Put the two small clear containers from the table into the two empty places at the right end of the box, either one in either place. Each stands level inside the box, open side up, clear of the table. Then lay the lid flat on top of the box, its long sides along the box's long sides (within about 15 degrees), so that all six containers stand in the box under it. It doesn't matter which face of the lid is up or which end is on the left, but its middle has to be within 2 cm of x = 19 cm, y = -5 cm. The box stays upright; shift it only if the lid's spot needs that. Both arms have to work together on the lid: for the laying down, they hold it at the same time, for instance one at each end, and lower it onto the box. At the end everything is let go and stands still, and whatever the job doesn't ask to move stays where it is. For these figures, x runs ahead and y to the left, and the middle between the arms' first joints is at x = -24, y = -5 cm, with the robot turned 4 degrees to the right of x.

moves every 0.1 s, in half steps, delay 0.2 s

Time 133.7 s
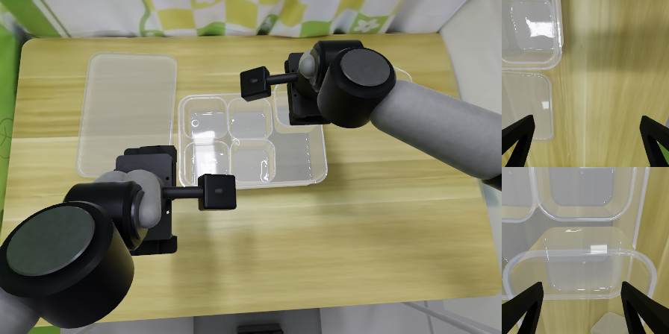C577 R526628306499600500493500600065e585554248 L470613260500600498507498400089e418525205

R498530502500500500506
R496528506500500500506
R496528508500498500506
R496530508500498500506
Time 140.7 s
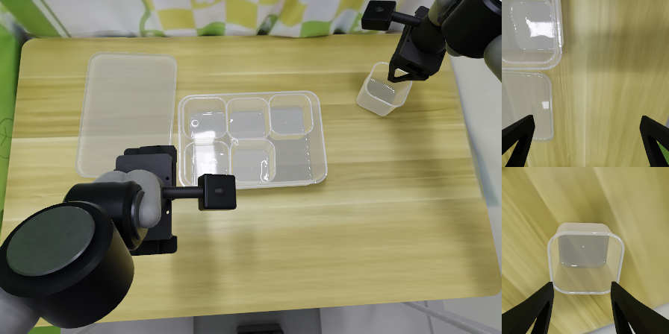C577 R573626327499600501542499591047e594553245 L470613260500600498507498400089e418525205

R514504501
R514504501498504500500
R508502498
R502502498
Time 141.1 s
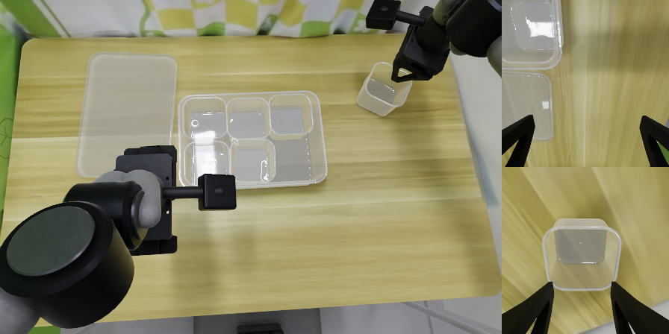C577 R575626327500600501543499590047e594553245 L470613260500600498507498400089e418525205

hold
hold
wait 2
R500512498
R500524496
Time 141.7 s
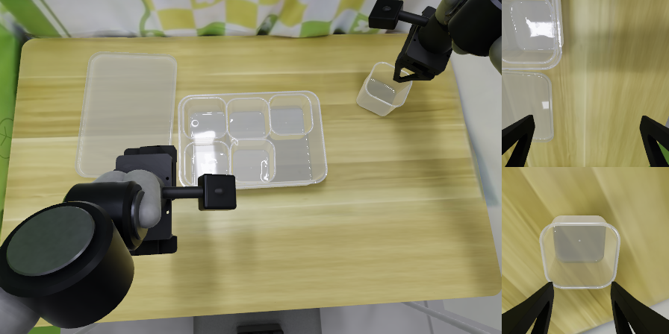C577 R576626327500600501544500590047e594553245 L470613260500600498507498400089e418525205

R500534494
R500526496
R500522500 Le508480504
R500524504 Le510476505
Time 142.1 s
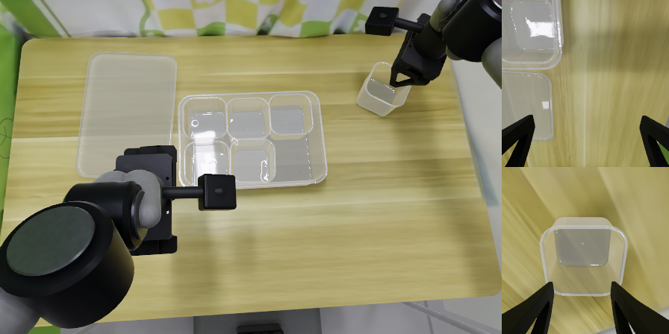C577 R576631326499600499544501590047e593555245 L470613260500600498507498400089e418525205

R500532502 L502494506
R500538496 L504494508
R500536496
R500520500
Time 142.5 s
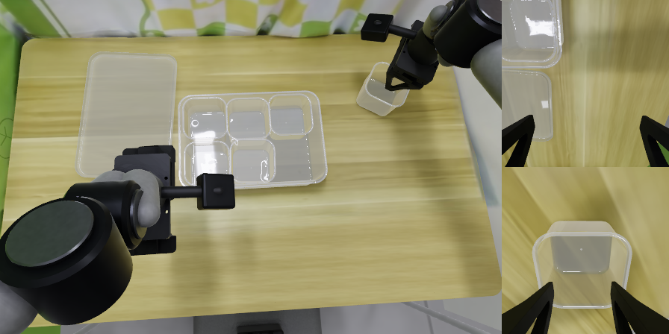C577 R576635326499600499544501590047e592557245 L470613260500600498508498400089e419523206

R500520502 Le510478505
R500524504 Le510478505
R500534500 L498498502
R498526496 L502496506
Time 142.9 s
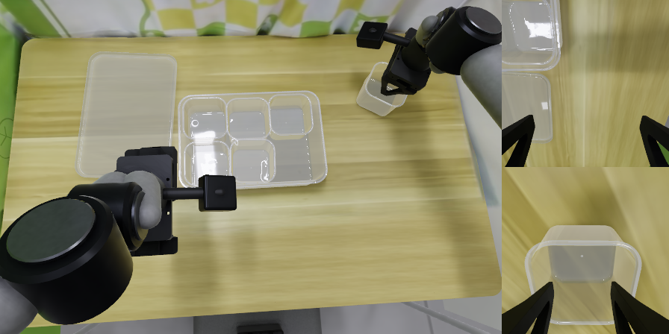C577 R576640326499600500544501590047e590560245 L470613259500600497507497400089e420522206

R498520498
R500520504
R502514504502498498524 Le508484502
R500510498500498500524 L498504496e506486502
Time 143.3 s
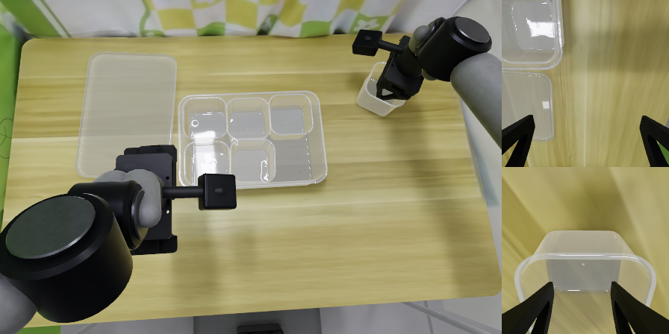C577 R576644326499600499544501590047e589562245 L470613260500600499507499400089e420520207

R500502500502500500514
R500502500502500500507
R500502500502500498507
R502502498500500498507
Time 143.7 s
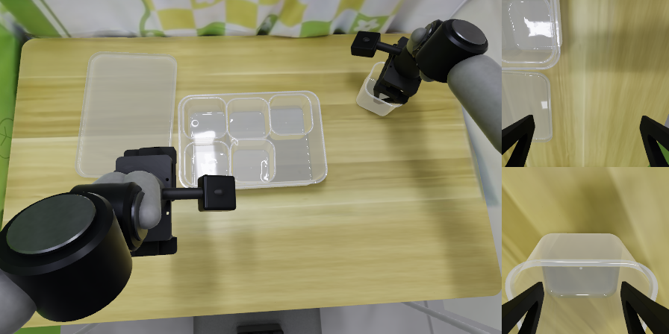C577 R576645326499600500544501590064e588563246 L470613260500600498507498400089e421519207

R498490498500500500507
R496478496500500500507
R498468496500500500507
R504472496500500500507
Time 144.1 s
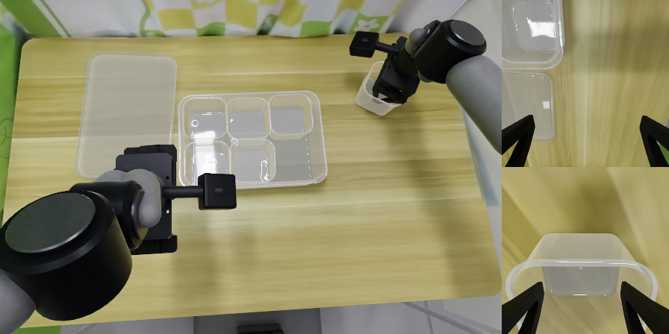C577 R575645326499600500543500590064e589562245 L470613260500600499507499400089e421519207

R498472494500498500507
R491472489500498500507 Le508486502
R485474485498496500507 Le508484502
R489474485498496498507 L500496504
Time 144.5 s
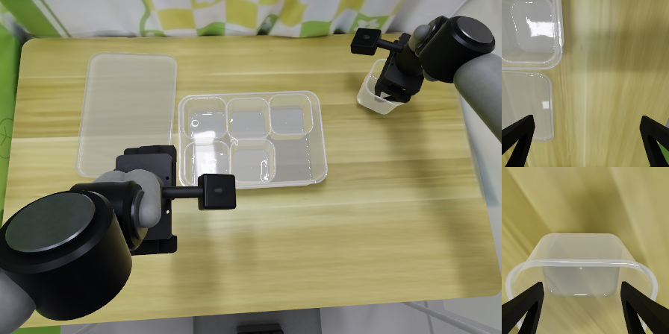C577 R574641325499600501541500591064e592561244 L470613260500600498507498400089e421519207

R491474485500498498507 L502496506
R487474485500498500507
R491476487500496500507
R491476487498496500507 L496504500500500500493
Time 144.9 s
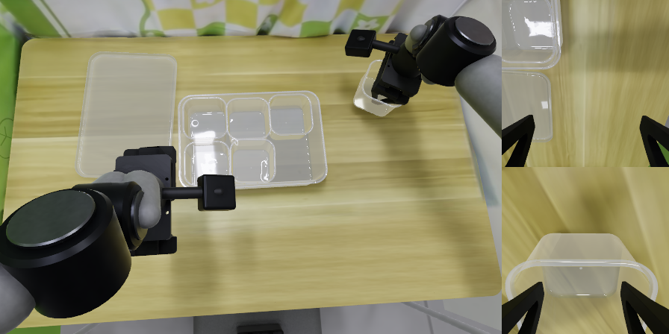C577 R570637322500600501538500593064e594559243 L470613260500600498507498400089e422517208

R489476485498498500507 L492506504500500500493
R487474485500498500507 L486510503
R485474485500496500507 L486512501e506490500
R489476485500496500507 L486512501e506490500
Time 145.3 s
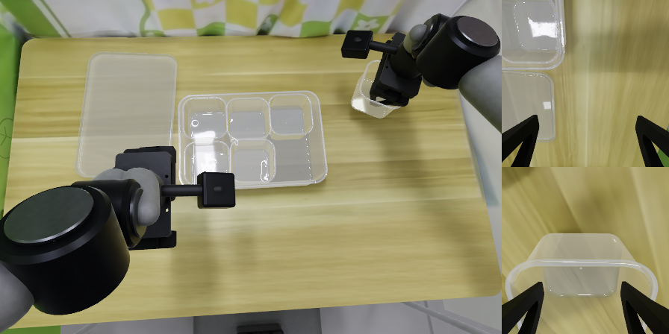C577 R567633319499600501535500594064e596557242 L470613261500600499507499400082e422517208

R487476485498496500507 L488508505
R487476483498496500507 L491504509
R485478483500496500507 L485510509500502500486
R485482483500496500507 L479514511500502500486
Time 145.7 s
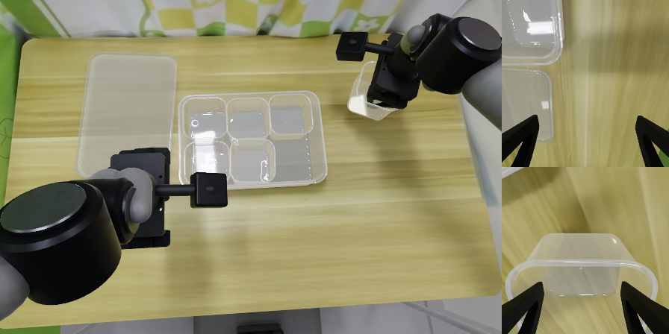C577 R563629316499600501531500595064e598555242 L467615261500600498507498400082e423516208

R485486481498496500507 L475516511500502500493
R483484481498496500507 L478518507
R481482481500494500507 L476518507
R481482483500494500507 L476518507
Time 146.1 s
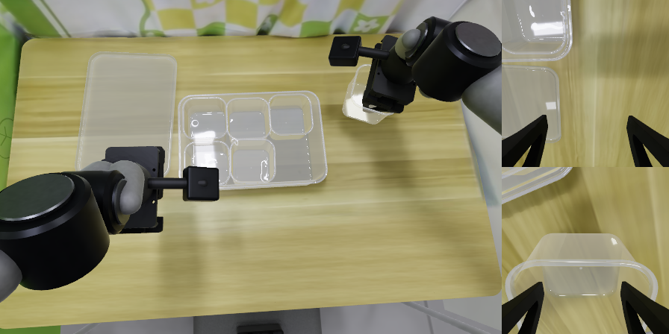C577 R559626313499600501527500596064e599553241 L464617264500600499505499400067e422517208

R483484481498496498507 L475516509
R491488487498498498507 L484512503500500500500
R489492487500496500507e504502496 L482512505500502500485
R485494485500496500507 L482516507498502500485
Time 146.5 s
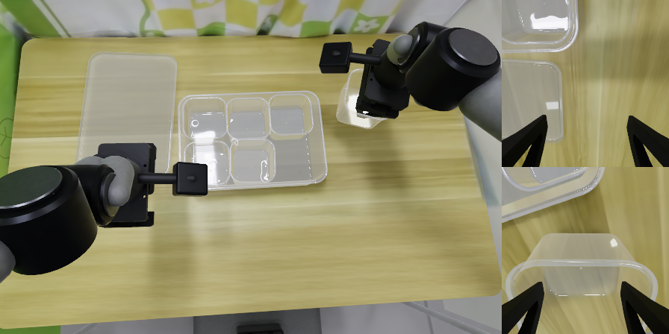C577 R555624310499600500523500597064e600552241 L461620266500600499505499400067e422518208

R481496481500496500507 L473518508498500502492
R481502477498496500507 L478518507
R479500479500494500507 L482518507
R481500481500494498507 L479518509
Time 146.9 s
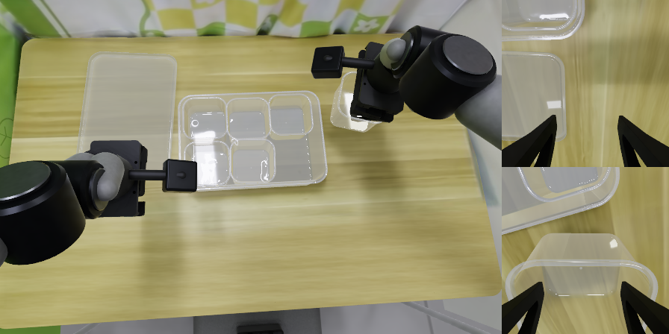C577 R551623307499600501519500598064e600552241 L457623267500600499504499400052e422519208

R481500481500494498507 L479518509500502500500
R485498485500496498507 L484514507
R483496487502496500507 L486516505498502500489
R481498485500494500507 L485518509500502500489
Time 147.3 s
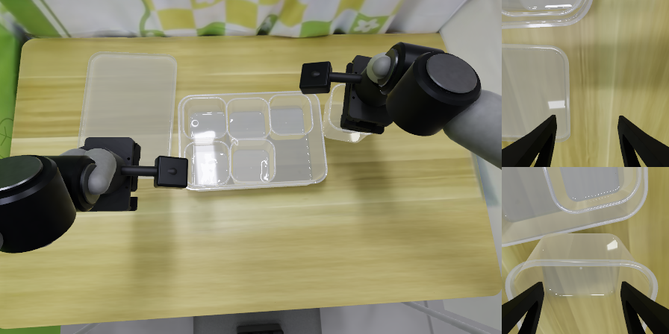C577 R547624302499600499515501599064e600552240 L453626269500600500503500400052e422520209

R477498483502492500507 L484520507500500500494
R477500483502494498507 L484522505
R475496484502494500507 L484520507500502500500
R475496486502494500507 L483520511
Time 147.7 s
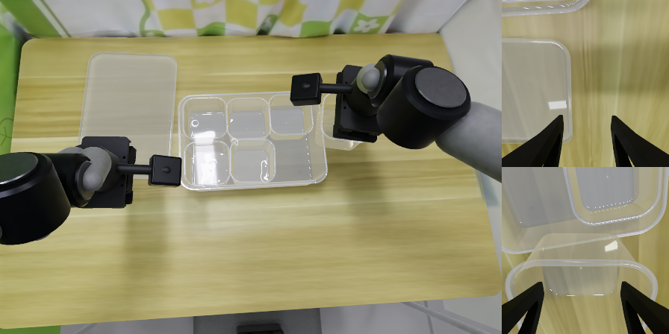C577 R544624298499600498511502599064e600552240 L450630270500600499502499400040e421522210

R475496486502494500507 L485520509
R477496489502494500507 L487518509
R477496489502494500507 L490518507500500500491
R479494489504494498507 L490518507500502500491
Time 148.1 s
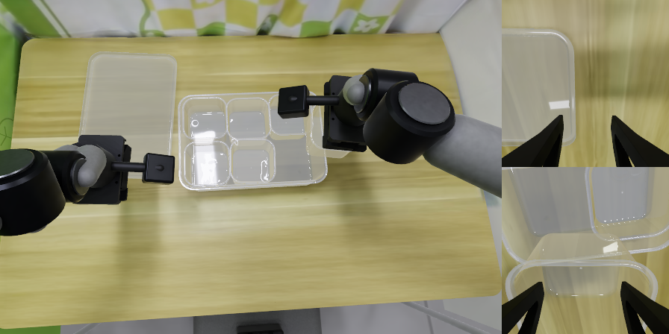C577 R539625294499600498506502600064e599553241 L447633272500600499501499400040e421524211

R477496487504494498507 L488520507500502500495
R477494491502494500507 L488520505
R480494493502496500507 L490518505
R482494493502496500507 L492514506
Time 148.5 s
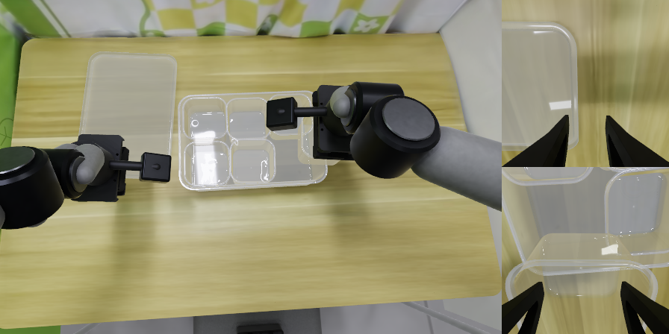C577 R535625291500600498502502600064e597553241 L445636273500600499500499400030e422526212

R483496491502496500507 L494512506
R484496493502496500507 L494512506
R486496495502496500507 L494512506
R488494495504498500507 L494512506
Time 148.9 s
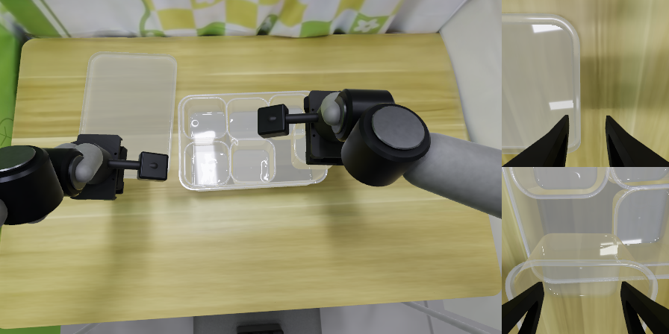C577 R532626289499600498499502600064e596553242 L443639274500600499500499400031e422528213

R490494497504498500507 L494508504
R490496497502498500507 L496508502
R492496498502498498507 L494508504
R490496497502498498507 L496508506
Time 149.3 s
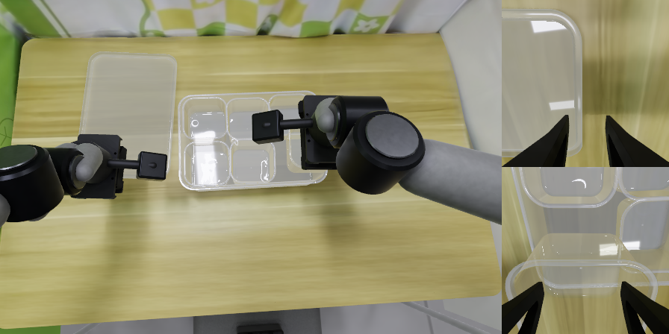C577 R530625287499600498497502600064e596554242 L443641274500600499500499400031e422529214

R490496499502498500507 L496508504
R492496500502498500507 L498508504502502498500
R492496498502498500507 L494508504
R490496495502496500507 L494508504
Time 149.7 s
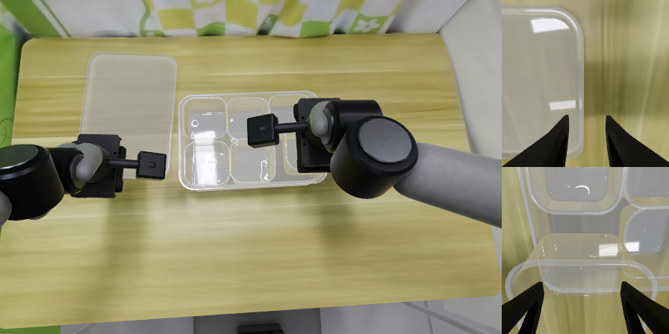C577 R529626286499600498496502600064e595554242 L442642275500600499500499400031e422530214

R488494497502498500507 L492508502
R490496497502498500507 L496508504
R490496497502498500507 L496508504
R494496500502498498507 L496506504
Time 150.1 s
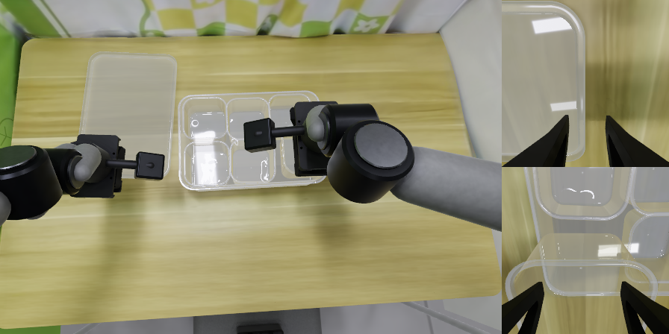C577 R527626285499600498494502600064e595554243 L441643275501600499500499400031e422531214

R494494502502498500507 L498504502
R498494506502500500507
R500496504502500500507
R500496504502502500507
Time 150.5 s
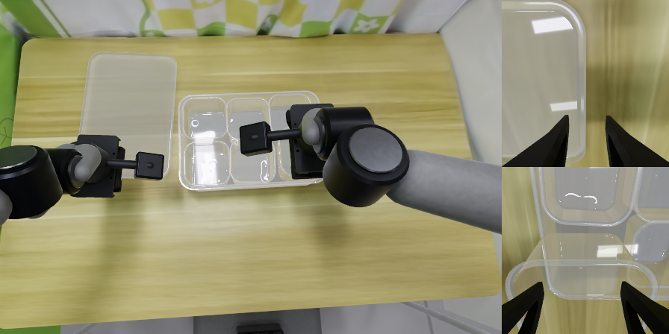C577 R526626284499600498493502600064e594554243 L441644275501600499500499400031e422532214

R500496504502502500507
R500496504502500500507
R500496502502500500507
R500498502502500500507
R500498502500500500507
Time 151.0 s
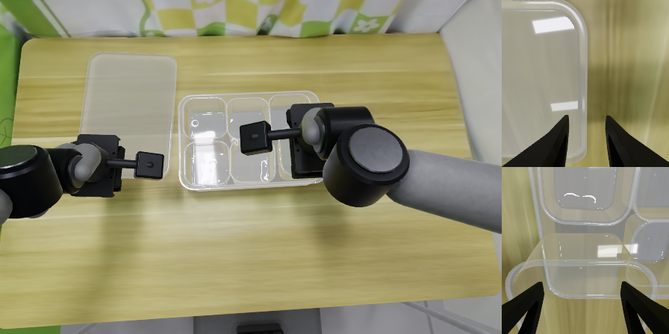C577 R526626284499600498493501600064e594554243 L441644276501600500500500400031e422532215

R502500502500500498507
R502500500500500498507
R500502500500500500507
R500504496498500500507
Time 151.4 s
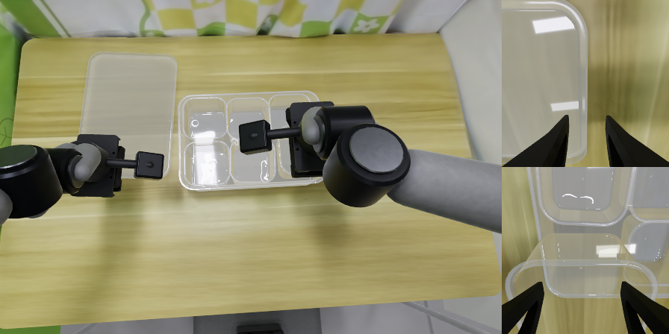C577 R526625285499600500493500600064e594554243 L441644276501600500500500400031e422532215

R500502496498500500507
R506510504500500500507
R511520509500498500507
R513520511500498500507
R508522506500500500507
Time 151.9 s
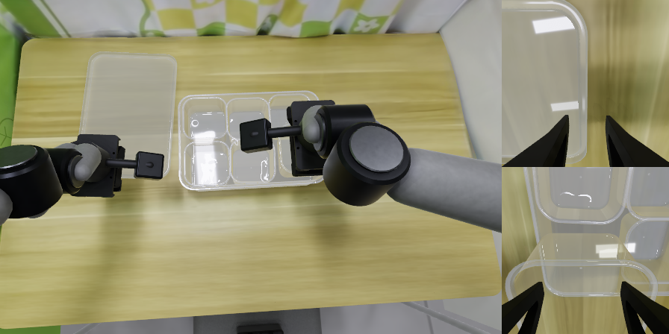C577 R526625285500600500493500600064e594554243 L441644276501600500500500400031e422532215

R506526504500500500507
R502532502500500500507
R500532500500500500507
R496530502502498502507
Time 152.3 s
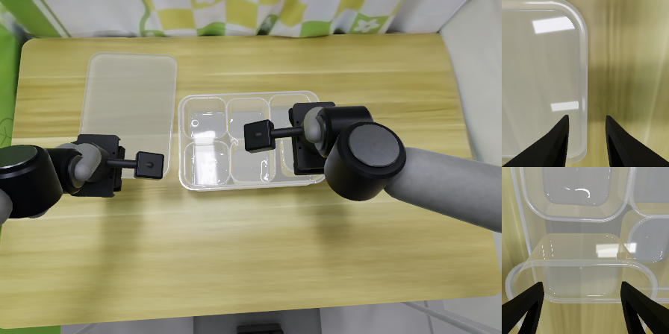C577 R528630286500600499493501600064e594556242 L441644276501600500500500400031e422532215

R494530500502498502507
R496532500500500500507
R496524500500500500507
R494524500500498502507
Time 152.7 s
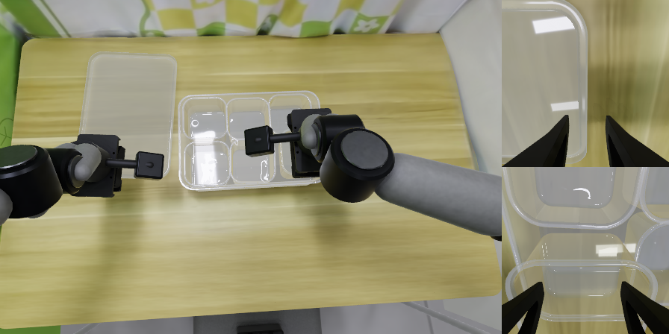C577 R528636286500600500493500600064e593560241 L441644276501600500500500400031e422532215

R494528500500498502507
R496530500500498502507
R496526500502498502507
R496524502502498500507
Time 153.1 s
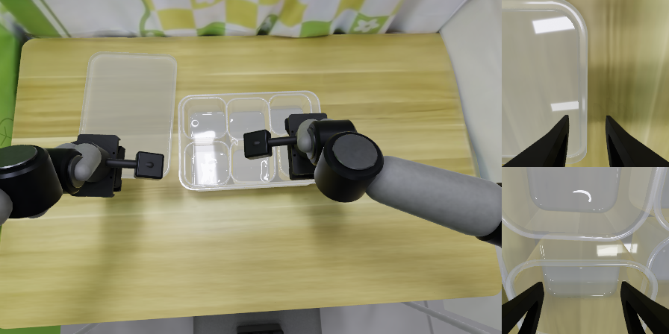C577 R528641286500600499493501600064e592563241 L441644276501600500500500400031e422532215

R496516502500500500496
R496506502
R496502500
hold
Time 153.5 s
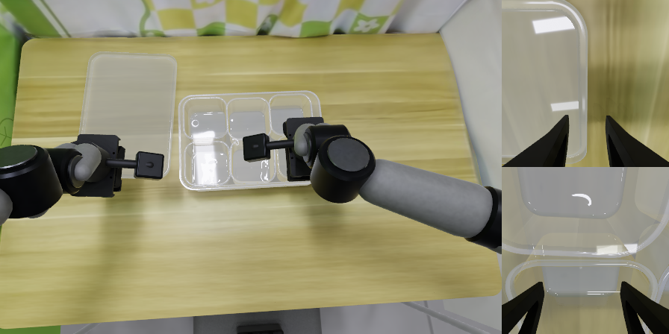C577 R528645286500600499493501600062e591565240 L441644276501600500500500400031e422532215

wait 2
R498500502500498502487
R498500502500500500487
R502500500500500500494
hold
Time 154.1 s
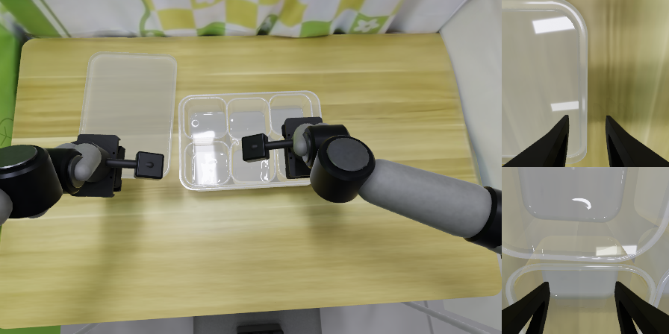C577 R527645286499600499492501600050e591565240 L441644276501600500500500400031e422532215

hold
hold
R498480498
R498462500
R502432500500500500495
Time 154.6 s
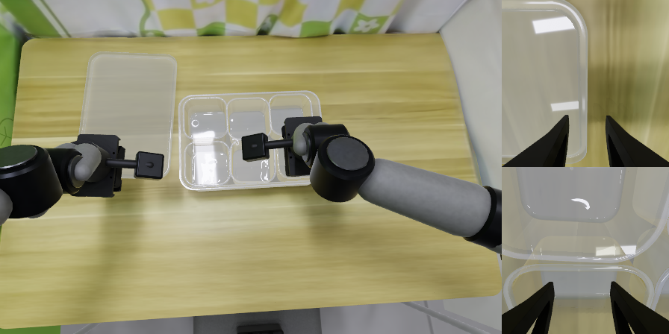C577 R527645286499600500492500600047e591564240 L441644276501600500500500400031e422532215

R508412502500502498495
R508404502500502498493
R508408500
R508430498
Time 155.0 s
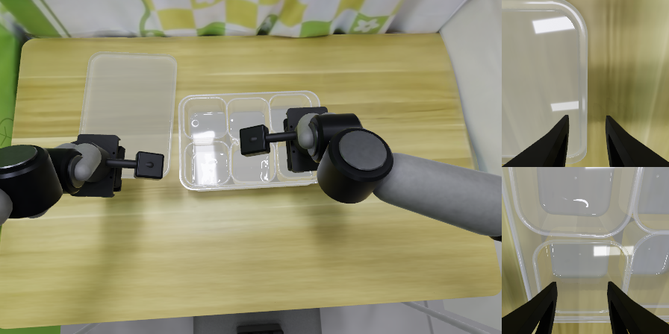C577 R526631286498600501492499600041e593558242 L441644276501600500500500400031e422532215

R508448500
R506474498
R506490496
R506498498
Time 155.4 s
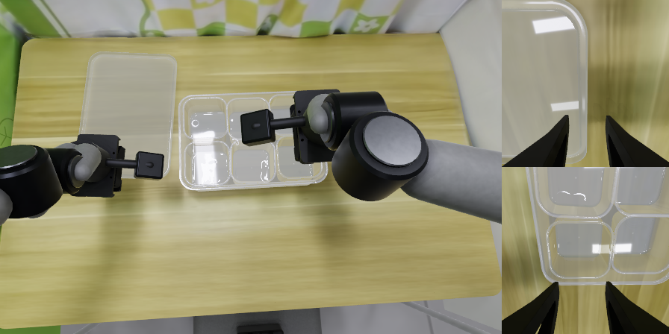C577 R526619287499600501492499600038e595550243 L441644276501600500500500400031e422532215

R506498496
R504498496
R504498496
hold
hold
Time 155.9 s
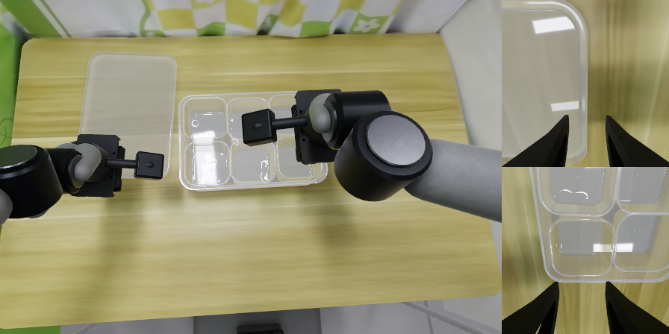C577 R527618286499600500492499600038e595549243 L441644276501600500500500400031e422532215

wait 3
L500504500
L500510500
L500512500
L502512498498502500500
L502512500
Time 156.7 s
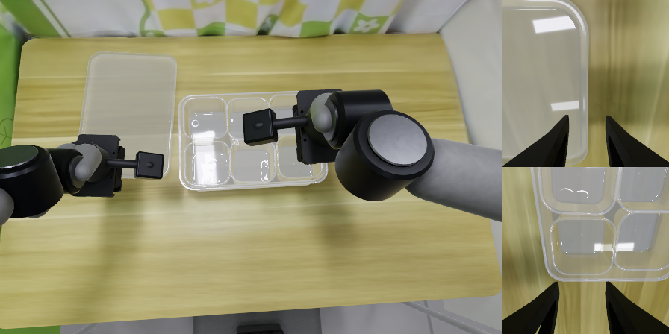C577 R527618286499600500492500600038e595549243 L440645276501600500500500400031e422533215

L502512500
L502510498
L502510500
L502510502
